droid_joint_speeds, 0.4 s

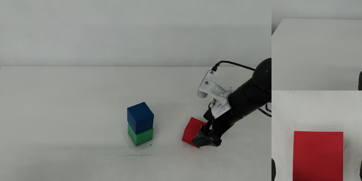R joints 9 108 -65 33 42 -73, 367 -158 53, 18 36 -92, 86 -51 -3, 88. L joints 3 0 1 -2 18 0, 178 310 154, 96 8 -26, 8 -100 -1, 89. Camera 14 30 525, 72 -2 -69, -1 -100 2

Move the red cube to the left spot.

[0.05, 0.12, 0.02, 0.10, -0.14, -0.08, 0.00, 0.00, 0.00, 0.00, 0.00, 0.00, 0.00, 0.00]
